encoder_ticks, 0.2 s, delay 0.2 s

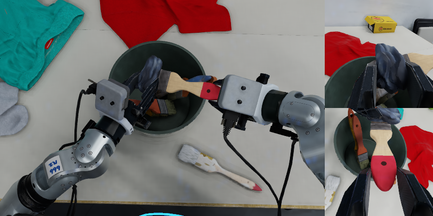R joints -73 -69 23 -19 41 54 56, 316 -77 232, 37 69 -62, 92 -20 33, 28. L joints -39 43 -15 -37 -78 37 40, 345 44 204, 87 -48 -12, -45 -87 21, 29. Camera 92 17 842, 30 0 -95, 5 -100 2
1215,1264,2315,1830,2509,2663,2686,28,1607,2534,1879,1626,1166,2470,2501,29

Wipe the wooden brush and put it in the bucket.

1256,1261,2291,1833,2518,2633,2678,0,1620,2536,1887,1633,1191,2454,2476,0
